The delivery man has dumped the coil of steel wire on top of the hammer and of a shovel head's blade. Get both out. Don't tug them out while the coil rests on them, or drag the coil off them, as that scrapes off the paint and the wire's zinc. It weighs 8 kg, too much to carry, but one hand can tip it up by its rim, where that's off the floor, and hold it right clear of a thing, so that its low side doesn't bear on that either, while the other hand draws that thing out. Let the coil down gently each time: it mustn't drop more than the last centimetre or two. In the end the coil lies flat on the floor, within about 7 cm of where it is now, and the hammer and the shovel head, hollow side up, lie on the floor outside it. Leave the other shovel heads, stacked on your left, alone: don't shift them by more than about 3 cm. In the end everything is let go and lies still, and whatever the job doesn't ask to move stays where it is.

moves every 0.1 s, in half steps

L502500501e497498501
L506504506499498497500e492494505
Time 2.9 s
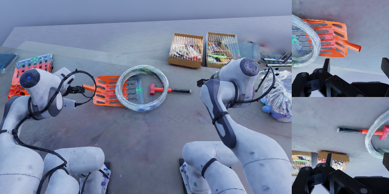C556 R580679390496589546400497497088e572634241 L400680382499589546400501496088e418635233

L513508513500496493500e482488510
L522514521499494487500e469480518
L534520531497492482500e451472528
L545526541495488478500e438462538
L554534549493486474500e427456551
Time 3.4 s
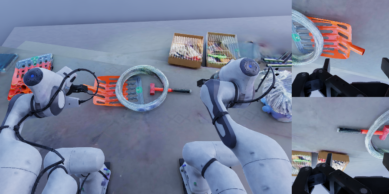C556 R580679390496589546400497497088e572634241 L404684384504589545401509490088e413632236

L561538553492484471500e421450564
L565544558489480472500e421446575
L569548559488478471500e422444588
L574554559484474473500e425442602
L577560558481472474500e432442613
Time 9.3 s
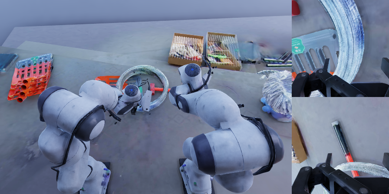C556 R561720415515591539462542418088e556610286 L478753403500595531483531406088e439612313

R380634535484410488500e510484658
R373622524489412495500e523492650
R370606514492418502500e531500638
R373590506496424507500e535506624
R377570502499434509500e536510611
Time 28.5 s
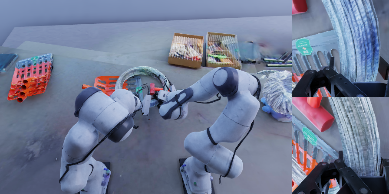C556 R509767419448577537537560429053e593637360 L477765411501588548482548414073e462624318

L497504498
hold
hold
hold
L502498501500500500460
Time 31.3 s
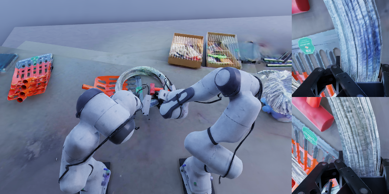C556 R509766419446576536536559427053e595637359 L477764412500587550482549415055e463625317

R502448508508498503490 L501462506504502498490
R502444511511498502490 L500460507
R502440511512498500490 L500456507505502496490
R502436511513498501490 L502454508505502496490
R503430514514496500490 L501450510507504497490
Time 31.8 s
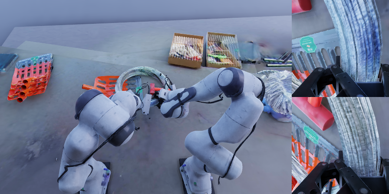C556 R509765419445576535534559427053e597637358 L477762412499587550481549415055e463624315

R505426515516496501490 L501444513508504495490
R500500500500500500490 L500500500500500500490
R500500500 L500500500
R500508500 L501508498
R500514500
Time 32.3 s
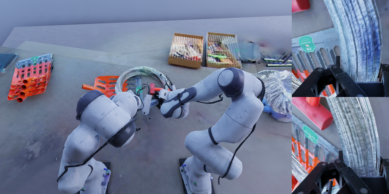C556 R509765418445576535534558426053e597638358 L476763412498587550481549415055e464625314

R499524497
R501522498e496518517
R501522498
R501520498
R501520498 L502496501
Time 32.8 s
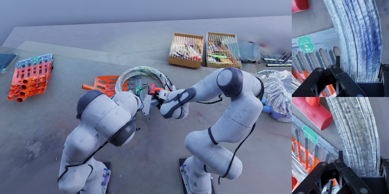C556 R509766418445576536534559427053e597638359 L476764412499587550481548415055e464625315

R501518498 L502496501
R500514500 L501492503
R500510500 L502488504
R501504503502498501490 L502482504
R501498503 L501476506503502499490
R500492504504498500490 L503468507
R500484507 L504462509
R500478507506496502490 L502456511504502498490
R501472510506496502490 L504450512505502496490
R500466512507496500490 L504444512506502494490
R500460512509494501490 L505440515506502494490
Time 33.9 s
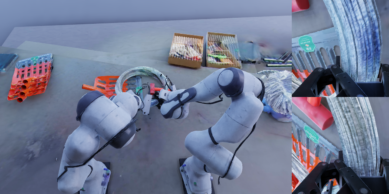C556 R509765418444575536533560427053e598638359 L476762412497587549480548414055e464625313

R500454514507494500490 L505434515505502492490
R499448516507494500490 L505430518504504490490
R500442519507492497490 L507424519503504488490
R500436522505492496490 L508418521501504487490
R501430524505492496490 L508412524498504485490
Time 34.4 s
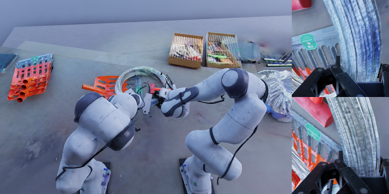C556 R508762418443575534532558426053e601637356 L476760412496587549480547414055e463623311

R503426528503492495490 L509408527496504483490
R504422531503494492490 L511402531495504482490
R506418535500494488490 L512398534493504481490
R506418539501494487490 L512396536491504480490
R506418542500494486490 L514396537491504480490
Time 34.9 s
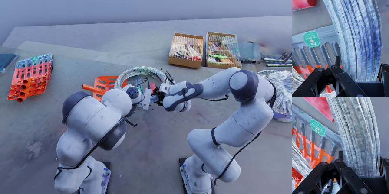C556 R508755419441576528533554423052e604633350 L475754413496590543481542411055e456619310

R507420545502494485490 L515396540491504480490
R509422546504494486490 L515398543492506479490
R511426550504494486490 L519398545492506479490
R512426552505494489490 L520398546493506477490
R511426554505496489490 L520398551495506478490
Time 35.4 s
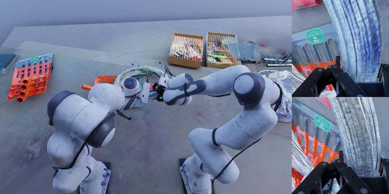C556 R507746421443579523535549420052e604628344 L474746415498593536483535408055e447614309

R511426557505496489490 L520396553495504475490
R512426562503496488490 L521396556495504475490
R513424565503496488490 L522394559495504475490
R511424569505496489490 L521394563495504475490
R511422571505496489490 L520392565496504476490
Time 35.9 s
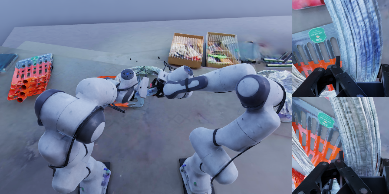C556 R506739423444581517537543418052e604626340 L473739417501596529485529406054e439612311

R511422576505496489490 L520392570496502476490
R509420579504498490490 L519390574496502476490
R508420584505498492490 L519388578496502476490
R506418587505498492490 L517386582498502477490
R503414592505498492490 L512384589500502478490
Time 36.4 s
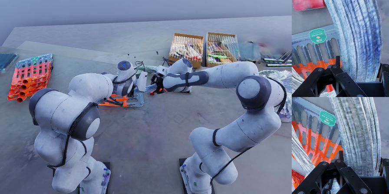C556 R505734426446583512539537416051e603625339 L473734419505598521487521403055e435611312

R503412596505500492490 L511380595502502478490
R501414598507500493490 L509382598504500479490
R498416600509502494490 L506382601507500481490
R496418599510502495490 L502386601510500485490
R494420598510502495490 L499390602511500486490
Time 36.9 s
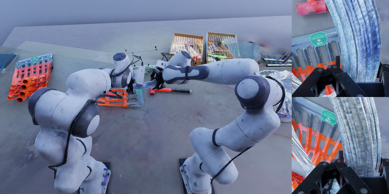C556 R505728429447585506541531414051e602624340 L473729422512598513488514402055e434611313

R493422600513502494490 L499392602512498489490
R492422602513500494490 L499396602514498490490
R492424602513502494490 L497396602515496491490
R491422603515502495490 L497398602515496491490
R489422602515502495490 L495398604515496491490
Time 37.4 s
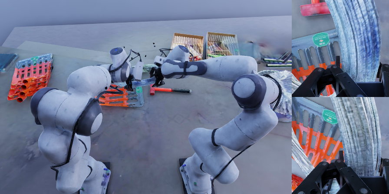C556 R504725432450587502542527413051e599624341 L473726425516598509489511401055e436612314

R488420604515502498490 L494398603516494489490
R485418605515502498490 L491398603516494489490
R500500500500500500490 L500500500500500500490
R500500500 L500500500500500500490
hold
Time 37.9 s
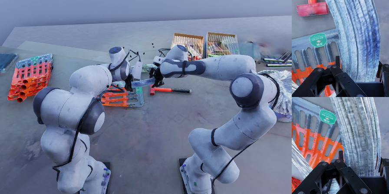C556 R504728430451587499543523413052e598624342 L472728423516599505488507401056e438613315

R499482516 L505488508
R502468527506502502490 L510472518507498497490
R503454535508500503490 L513458525507496493490
R506444542510500504490 L517448530509496489490
R506440542510500504490 L519444529509494489490
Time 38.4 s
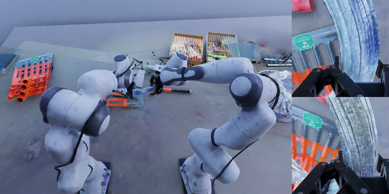C556 R505738423452588497542520412054e598625343 L473738417511599503485505401059e442614315

R508428548511500505490 L523434531510494485490
R510424547511498505490 L527432529510494485490
R513434539511498505490 L528438523510494485490
R516430539512498503490 L532436520511494483490
R517416544512496503490 L535424523510494480490
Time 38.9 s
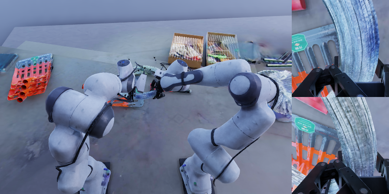C556 R506745419452587498539520410055e598626344 L473744413507600503485504401060e446615315

R519404545512492503490 L540414523510492478490
R519390552512492503490e522484457 L538400529509492475490e412470486
R517378558512490500490e522480455 L538388534510492473490e403466485
R517354566512488500490e524476444 L538368541510490469490e389458481
R519332574510486499490e525470435 L541350547511488464490e373452480
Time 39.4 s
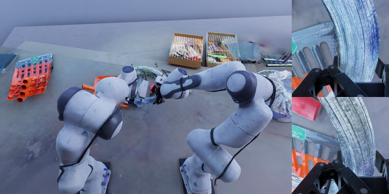C556 R506756415450587501536522409058e598628348 L473753410501600502482502402062e452618316

R519322578511484498490e524464430 L542340550512488463490e364446479
R518306583509482496490e526460422 L541324555511488460490e356442477
R521292587509482496490e527454413 L544312557511486457490e345436475
R517312582512482496490e515456424 L538336555511488460460e357444487
R516300586510482495490e517454421 L539334558510488462460e359446486
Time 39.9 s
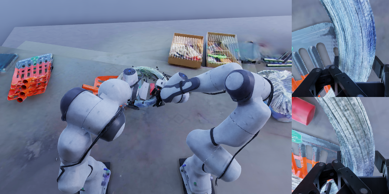C556 R506761413448585504533524409059e599630350 L473756408498600503482502402059e454619315

R518282590507480493490e522448410 L540320564511486457460e349440484
R521266594504478493490e526442400 L542304567510486454490e337432481
R520266596504478493490e524440399 L542302567510486454490e338432479
R520260596503476492490e526438396 L542296567511486453490e334430477
R521260597501476491490e526438396 L544296568511486453490e331430478
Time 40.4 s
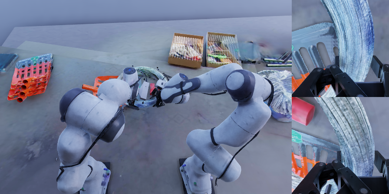C556 R506760413447585504533524409059e600631350 L473754408499600502483502402057e454619315

R519280593506478490490e514442407 L540332564511490457460
R517274592504478490490e515440405 L518394550508494472460
R515288592508480491490e508444413 L500450522503498488463
R514276594506480490490e510440407 L496478514503500499472
R514266597505478489490e511436400 L493488515505500503488
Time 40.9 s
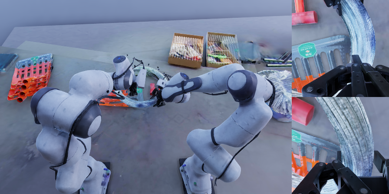C556 R507760413447585503534524409059e601632350 L479734415518598506488508401000e436612313

R514284594509480489490e502438411 L493488515
R512278596505480489490e504436408 L496488514
R511286595509482489490e498438413 L499488513
R512278596506482487490e501436408 L501490510
R511290595510484488490e494438416 L503494507
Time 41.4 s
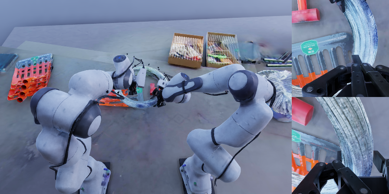C556 R507759413446584502534524409058e602632350 L478733416517598507488510401000e435611313

R510284596509484487490e494436413 L503496502
R508284595509484487490e493436415
R510276599506482487490e496432410
R509296598513486487460e487438420
R503298599515486488460e483438423
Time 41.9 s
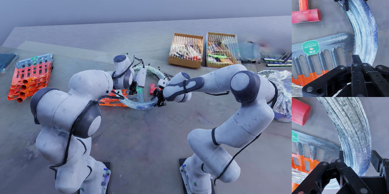C556 R508759412446584500535522409051e603632349 L478732417517598508488510401000e435611313

R503288604515484488460e484436421
R504280609516484486460e484432417
R503274611516482486460e484430414
R504272612514482485460e485428412
R504292616520486487460e477434424
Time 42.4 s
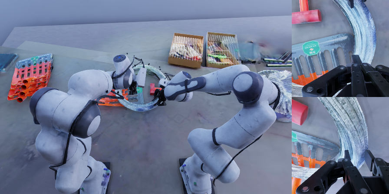C556 R509757411446584498534519408032e605631347 L478732417517598508489510401000e435611313

R493300614520482487468e473440435
R502336594517484485481
R515420547511490483500
R514478516506492487500
R512494508504492490500
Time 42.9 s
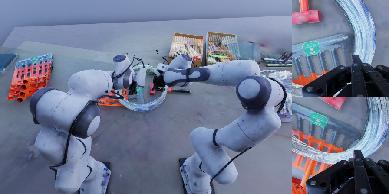C556 R507733423448586502539525411000e603625339 L478732417518598508489510401000e435611313

R511492509502492494500
R510490514502492494500
R509488515504492493500
R508490517506494494500
R504492512505494496500
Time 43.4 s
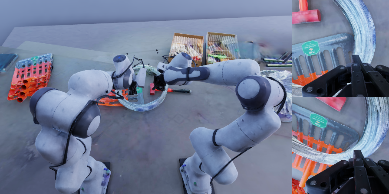C556 R508733425450586501541525412000e603624339 L478732416517598508489510401000e435611313

R501498506502496497500
hold
hold
hold
hold
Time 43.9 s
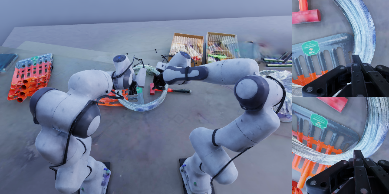C556 R508732425451587501543525413000e601624339 L478732416517598508489510401000e435611313

hold
hold
hold
R496498500
R496498500
R496498500 L490514489501504498540
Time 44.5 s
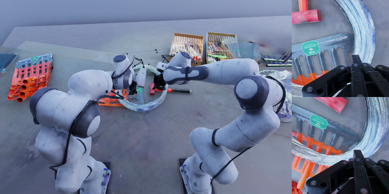C556 R509733425452587501542525413000e601624339 L478732416517598508489510401001e434611313

R496498500 L481528478504508498540
R497498498 L471540467506514494540
L469544459507518493540
L471546456506518490540
L473544457506518490531
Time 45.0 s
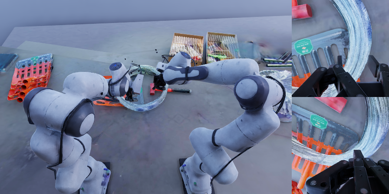C556 R509733425451587501542525413000e601624339 L473739412518598510483513402049e430610314

L477546462506518490526
L479548465506516490515
L485554479507512493511
L491560487507510497500
L493562503505506503500
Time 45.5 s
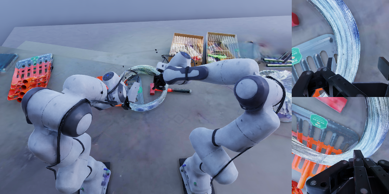C556 R508732425451587501542525413000e601624339 L472748403529595510475518405079e430611314

L492566516505502510500
L489558524504500512500
L492548528504500509500
L493534526503500507500
L492524523
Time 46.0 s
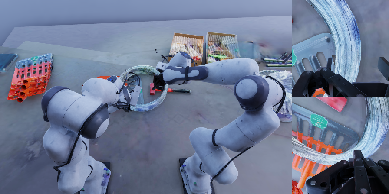C556 R508732425451587501542525413000e601624339 L472755404526596512474519405079e442614314

L493518519
L493514515
L494514513
L494514513
L495514511
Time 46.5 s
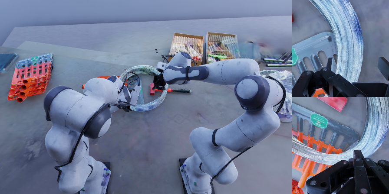C556 R508732425451587501542525413000e601624339 L471755405526596512473519406079e444614315

L496512510
L498508506
L501504503
hold
hold
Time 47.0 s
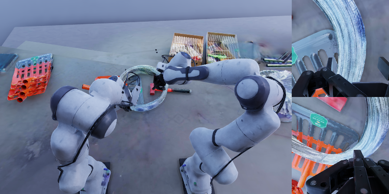C556 R508732425451587501542525413000e602624339 L471757406524596512473518405079e447616316

L500496496
L500496496
L500496496
L500496496
L500496496
L500496496
L500496496
Re500500500 L500496496
R502504497499500497500e498500499 L500496496
R502510489499500494500e497500501 L500496496
R505518482498500489500e497498501 L498498496
R507524474496500483500e494498501
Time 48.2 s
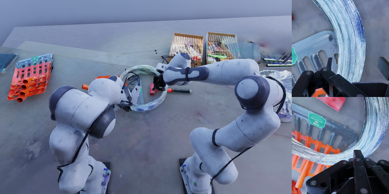C556 R508734423452588500543524413000e602624339 L471757406525596512474519405079e446616316

R510530469494504480500e494498501
R512534463493506474500e492496502
R517540459492508471500e490496501
R522544455493508467500e489496502
R526548452495508463500e486494503
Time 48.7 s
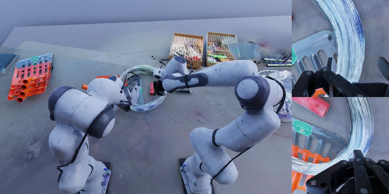C556 R510739417462593499545517412000e601624339 L471757406526596512474519405079e446615316

R530548453497510460500e483494504
R533550455501512458500e482494503
R539548458505514458500e479492503
R543548463509516456500e477492502
R548546469514516456500e477490502
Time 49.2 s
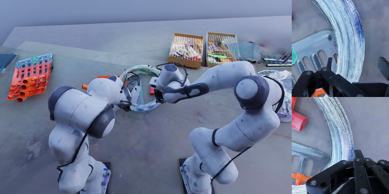C556 R516749407485599502543508410000e601624339 L471757406526596512474519405079e446615316

R551542476521518456500e475490503
R553538484526518460500e473488502
R553534491530518460500e471486501
R550528499535518463500e469486500
R548522507540518466500e465484499
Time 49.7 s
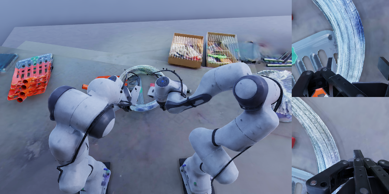C556 R523757402506598517538514408000e600624340 L471757406526596512474519405079e446615316

R542514515546516472500e463484498
R536508521550516477500e464482496
R530500527553514484500e463482495
R524494529554512489500e461480494
R515488533555510495500e457480494
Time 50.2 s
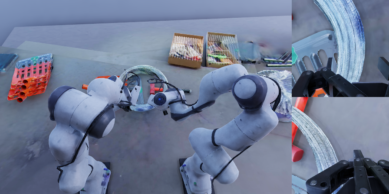C556 R527760402514590542534535413000e599624340 L471757406526596512474519405079e446615316

R506482535555510499500e455478493
R496478536556508505500e454478494
R486474534556504509500e452478493
R477470533552502514500e452478493
R472468529549500520500e453478492
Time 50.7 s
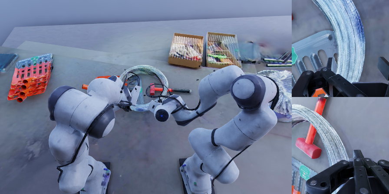C556 R524758404508576564529560425000e597623341 L471757406526596512474519405079e446615316

R467464526547498523500e454478490
R464464522543496525500e455478488
R462464519540496526500e457478489
R459464516535494527500e457478489
R460464515532494525500e457478489
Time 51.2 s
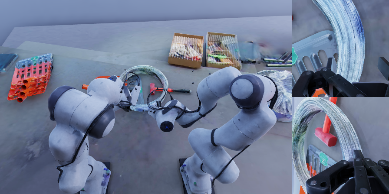C556 R517755404493564577521576439000e596623341 L471757406526596512474519405079e446615316

R461464513529494525500e457478489
R465466513525494523500e457480489
R469470511523496520500e459480490
R475472513521498516500e459480490
R480474516519498512500e459480490
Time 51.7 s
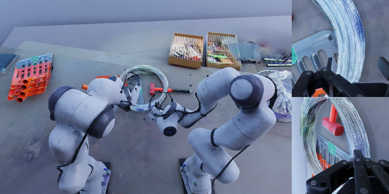C556 R512753402483557580515582444000e595622341 L471757406525596512473519405079e446615316

R485476519517500511500e462480490
R492478521516500508500
R493478522515502507500
R493480522516502505500
R495480523516502505500
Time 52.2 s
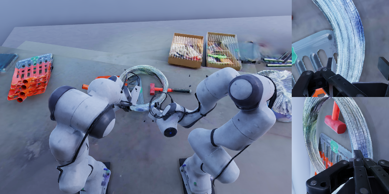C556 R511751403481555582514584447000e594622341 L471757406525596512473519405079e446615316

R495484518511502505500
R500490512507502504500
R502494508504504505500
R502496508501504506500
R500498504
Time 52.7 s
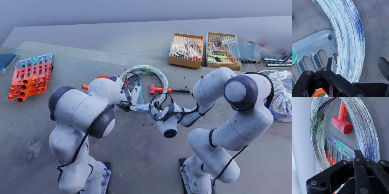C556 R511750405481550584512586451000e589619339 L471757406525596512473519405079e446615316

hold
hold
hold
L505514503
L508528505
L513542509
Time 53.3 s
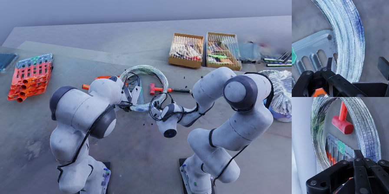C556 R511749405481550585511587451000e589619339 L471758406525596512473519405079e448616316

R498502499 L517552511
R499504497 L515558514500500500495
R499504497 L515560514498500499495
L515556514499500497495
L514550511
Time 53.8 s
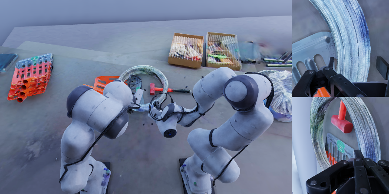C556 R510750405480550584510586451000e590620339 L473767407522597513473519406074e457622319

L512540510
L512530508497500493500
L513518506497500493500
L512512503498500492500
L512508500496498491500
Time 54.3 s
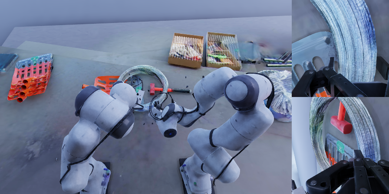C556 R511750405481551584510586450000e590620340 L474770408521597513472519406074e461625321

L510506499496498491500
L510506499496498491500
L510506499496498491500
L507506500498500492500
L504504500
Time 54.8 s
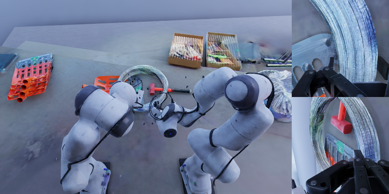C556 R511750405481551584511586450000e590620340 L475771408524596512474518405074e461626322

hold
hold
L503500499500500500460
L501502498500500500460
L501502498500500500460
